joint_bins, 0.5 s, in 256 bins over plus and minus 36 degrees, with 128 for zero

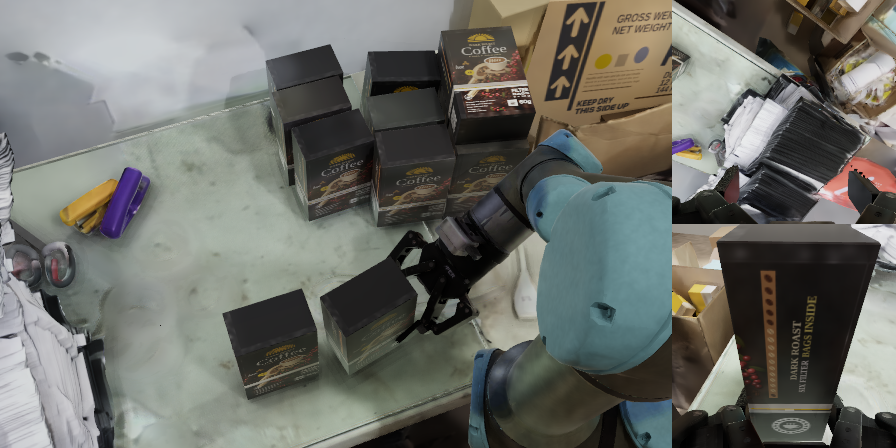R joints 27 -98 148 -100 -52 35, 327 -191 58, 32 73 -60, 92 -38 3, 60. L joints 72 -127 111 -104 -81 -16, 374 271 428, 51 0 -86, -1 100 -1, 88. Camera 137 195 1007, 30 -41 -86, -81 -59 0

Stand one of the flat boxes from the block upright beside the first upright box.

118 123 141 118 138 148 173 128 128 128 128 128 128 255
